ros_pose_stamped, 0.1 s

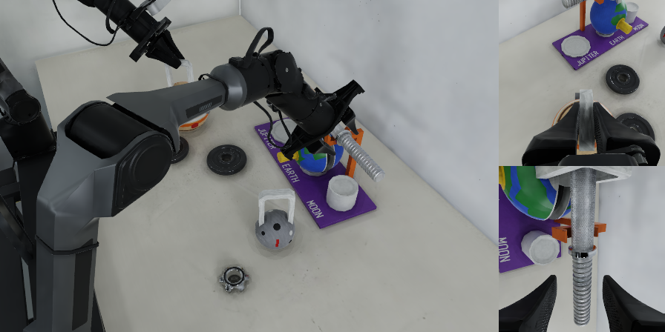R 511 -134 185, 64 -5 -76, 76 -5 65, 47. L 344 259 184, 55 -51 -66, -67 -74 1, 14. Camera 126 -558 669, 31 64 -71, 89 -45 -1
right_pose: {position: {x: 0.5111, y: -0.1339, z: 0.1849}, orientation: {x: 0.685, y: 0.642, z: 0.232, w: 0.255}}
right_gripper: {position: 0.0470}
left_pose: {position: {x: 0.3440, y: 0.2591, z: 0.1837}, orientation: {x: 0.852, y: -0.325, z: 0.382, w: 0.152}}
left_gripper: {position: 0.0137}

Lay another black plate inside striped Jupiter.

right_pose: {position: {x: 0.5111, y: -0.1339, z: 0.1847}, orientation: {x: 0.685, y: 0.642, z: 0.232, w: 0.254}}
right_gripper: {position: 0.0477}
left_pose: {position: {x: 0.3450, y: 0.2665, z: 0.1773}, orientation: {x: 0.857, y: -0.320, z: 0.378, w: 0.142}}
left_gripper: {position: 0.0403}
